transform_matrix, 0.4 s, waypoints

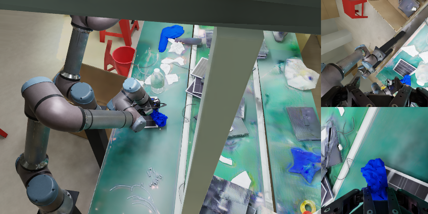R 387 284 90, 32 19 -93, -80 -46 -37, 33. L 164 701 398, -26 -81 -53, 73 19 -65, 87. Camera 543 -616 1320, -8 61 -79, 99 13 0
right matrix: 0.499 -0.804 0.322 0.387 -0.866 -0.461 0.191 0.284 -0.005 -0.375 -0.927 0.090; gripper: 0.033
left matrix: -0.628 0.734 -0.260 0.164 0.559 0.193 -0.806 0.701 -0.542 -0.651 -0.531 0.398; gripper: 0.087

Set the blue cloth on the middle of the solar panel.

right matrix: 0.498 -0.805 0.323 0.382 -0.867 -0.461 0.189 0.287 -0.003 -0.374 -0.928 0.086; gripper: 0.000
left matrix: -0.629 0.733 -0.258 0.164 0.558 0.194 -0.807 0.701 -0.542 -0.652 -0.531 0.398
